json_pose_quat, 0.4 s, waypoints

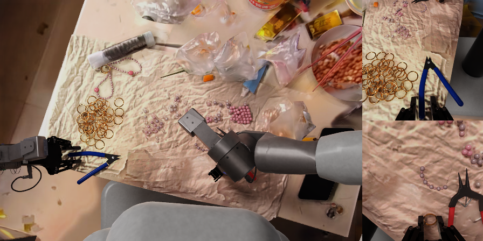R 215 -101 22, 0 0 -100, 64 -77 0, 22. L 251 257 18, 7 -82 -57, -100 -9 0, 24. Camera 102 3 1277, 18 0 -98, -2 -100 0
{"right": {"position": [0.215, -0.101, 0.022], "rotation": [0.002, -0.940, -0.342, 0.001], "gripper": 0.022}, "left": {"position": [0.251, 0.257, 0.018], "rotation": [0.311, 0.655, -0.599, 0.341], "gripper": 0.024}}

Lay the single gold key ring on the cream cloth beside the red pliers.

{"right": {"position": [0.213, -0.100, 0.014], "rotation": [0.001, -0.938, -0.346, 0.002], "gripper": 0.035}, "left": {"gripper": 0.025}}
